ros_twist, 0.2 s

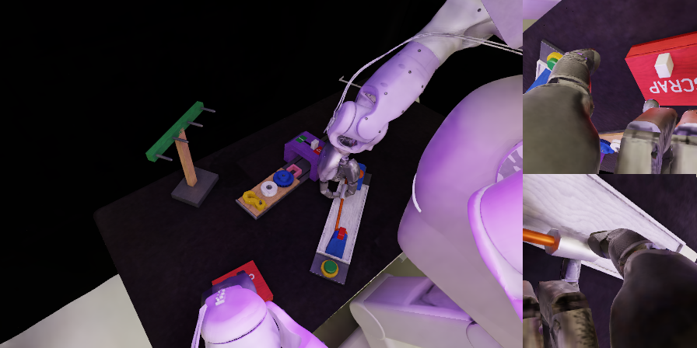R 304 46 60, -47 -24 -85, -81 -26 52, 14, tips -53 -84 193, -47 -102 193, -28 -77 100, -9 -79 93, 10 -87 83. L 208 418 122, -15 -19 -97, 98 11 -17, 60, tips -58 62 199, -56 132 200, -23 75 103, -3 77 97, 16 85 87. Camera 59 525 703, 52 -42 -75, -63 -78 -1

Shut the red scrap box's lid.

right_twist: {linear: {x: 0.000, y: -0.003, z: -0.021}, angular: {x: 0.00, y: 0.00, z: 0.00}}
right_gripper: {position: 0.000}
right_thumb: {thumb_x: 0.000, thumb_y: 0.000, thumb_z: 0.000}
right_index: {index_x: 0.000, index_y: 0.000, index_z: 0.000}
right_middle: {middle_x: 0.000, middle_y: 0.000, middle_z: 0.000}
right_ring: {ring_x: 0.000, ring_y: 0.000, ring_z: 0.000}
right_little: {little_x: 0.000, little_y: 0.000, little_z: 0.000}
left_twist: {linear: {x: 0.000, y: 0.000, z: 0.000}, angular: {x: 0.00, y: 0.00, z: 0.00}}
left_gripper: {position: 0.062}
left_thumb: {thumb_x: 0.000, thumb_y: 0.000, thumb_z: 0.000}
left_index: {index_x: 0.000, index_y: 0.000, index_z: 0.000}
left_middle: {middle_x: 0.000, middle_y: 0.000, middle_z: 0.000}
left_ring: {ring_x: 0.000, ring_y: 0.000, ring_z: 0.000}
left_little: {little_x: 0.000, little_y: 0.000, little_z: 0.000}
